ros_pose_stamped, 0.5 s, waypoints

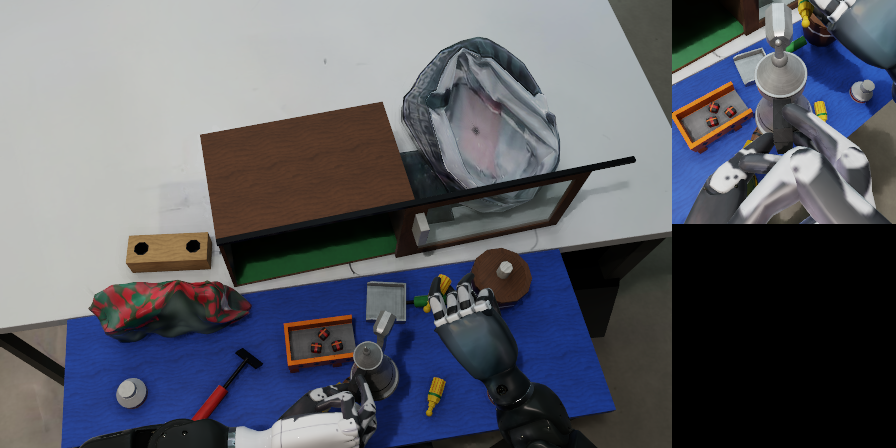R 447 -144 161, 76 45 -46, 9 63 77, 18, tips -74 90 151, -80 132 160, -83 101 130, -110 121 131, -97 103 84. L 310 -8 187, 53 -47 -70, -57 -81 11, 12, tips 65 102 153, 68 139 158, 74 111 130, 101 133 132, 88 112 84. Camera 140 38 957, 46 -5 -89, -11 -99 0
right_pose: {position: {x: 0.4465, y: -0.1436, z: 0.1611}, orientation: {x: 0.220, y: 0.826, z: 0.371, w: 0.364}}
right_gripper: {position: 0.0181}
right_thumb: {thumb_x: -0.0742, thumb_y: 0.0902, thumb_z: 0.1508}
right_index: {index_x: -0.0801, index_y: 0.1324, index_z: 0.1599}
right_middle: {middle_x: -0.0828, middle_y: 0.1013, middle_z: 0.1297}
right_ring: {ring_x: -0.1103, ring_y: 0.1209, ring_z: 0.1308}
right_little: {little_x: -0.0965, little_y: 0.1033, little_z: 0.0844}
left_pose: {position: {x: 0.3100, y: -0.0083, z: 0.1867}, orientation: {x: 0.886, y: -0.259, z: 0.347, w: 0.166}}
left_gripper: {position: 0.0117}
left_thumb: {thumb_x: 0.0647, thumb_y: 0.1024, thumb_z: 0.1528}
left_index: {index_x: 0.0682, index_y: 0.1390, index_z: 0.1576}
left_middle: {middle_x: 0.0738, middle_y: 0.1108, middle_z: 0.1300}
left_ring: {ring_x: 0.1013, ring_y: 0.1330, ring_z: 0.1324}
left_little: {little_x: 0.0885, little_y: 0.1119, little_z: 0.0838}

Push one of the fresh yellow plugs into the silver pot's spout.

right_pose: {position: {x: 0.4529, y: -0.0974, z: 0.2133}, orientation: {x: 0.185, y: 0.682, z: 0.569, w: 0.421}}
right_gripper: {position: 0.0000}
right_thumb: {thumb_x: -0.0742, thumb_y: 0.0896, thumb_z: 0.1510}
left_pose: {position: {x: 0.3100, y: -0.0082, z: 0.1866}, orientation: {x: 0.886, y: -0.259, z: 0.347, w: 0.166}}
left_gripper: {position: 0.0000}
left_thumb: {thumb_x: 0.0648, thumb_y: 0.1018, thumb_z: 0.1530}
left_index: {index_x: 0.0681, index_y: 0.1385, index_z: 0.1575}
left_middle: {middle_x: 0.0737, middle_y: 0.1107, middle_z: 0.1299}
